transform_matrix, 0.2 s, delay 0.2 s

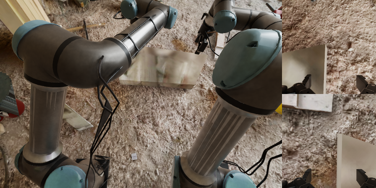R 682 -269 80, -6 10 -99, -99 14 8, 88. L 740 107 84, -3 27 -96, 99 -13 -7, 88. Camera 95 31 764, 39 2 -92, 3 -100 -1
right matrix: -0.147 -0.987 -0.061 0.682 -0.985 0.140 0.103 -0.269 -0.093 0.075 -0.993 0.080; gripper: 0.088
left matrix: 0.144 0.989 -0.030 0.740 0.955 -0.131 0.267 0.107 0.260 -0.067 -0.963 0.084; gripper: 0.088

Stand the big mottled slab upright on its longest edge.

right matrix: -0.147 -0.987 -0.060 0.683 -0.985 0.140 0.102 -0.269 -0.093 0.075 -0.993 0.072; gripper: 0.020
left matrix: 0.134 0.990 -0.032 0.739 0.956 -0.120 0.267 0.107 0.260 -0.067 -0.963 0.074; gripper: 0.024
